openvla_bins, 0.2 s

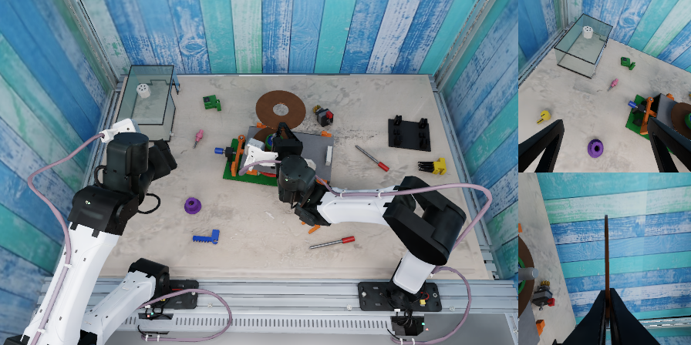R 59 -111 885, -7 -87 49, 7 -49 -87, 3. L -245 -45 791, -8 -44 90, 92 -38 -10, 76. Camera 949, -2 -49 -87

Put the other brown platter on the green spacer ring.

121 144 138 128 130 122 0 128 128 128 128 128 128 216
